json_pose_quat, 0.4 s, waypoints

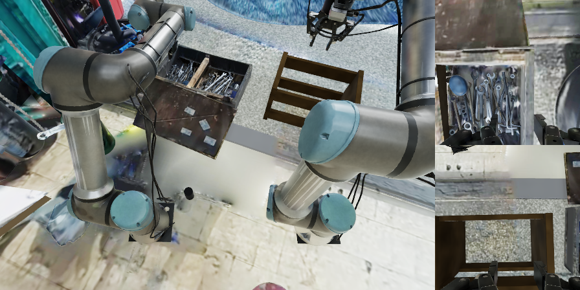R 513 -284 396, -3 1 -100, 34 94 0, 48. L 715 298 159, -3 1 -100, 37 93 0, 48. Camera -169 49 977, 46 1 -89, 1 -100 0
{"right": {"position": [0.513, -0.284, 0.396], "rotation": [0.016, -0.174, -0.985, -0.004], "gripper": 0.048}, "left": {"position": [0.715, 0.298, 0.159], "rotation": [0.015, -0.188, -0.982, -0.004], "gripper": 0.048}}

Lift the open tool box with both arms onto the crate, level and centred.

{"left": {"position": [0.708, 0.333, 0.133], "rotation": [0.016, -0.188, -0.982, -0.005]}}
